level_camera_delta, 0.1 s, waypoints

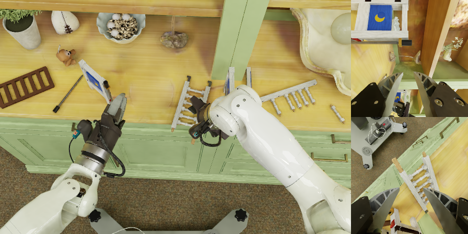R 76 1007 426, -21 93 29, -66 -36 66, 51. L -143 898 443, 37 1 93, 0 -100 1, 23. Camera 1048, 0 92 40, 100 0 0

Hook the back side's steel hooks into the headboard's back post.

R477493545510480473499 L423499517500479500502
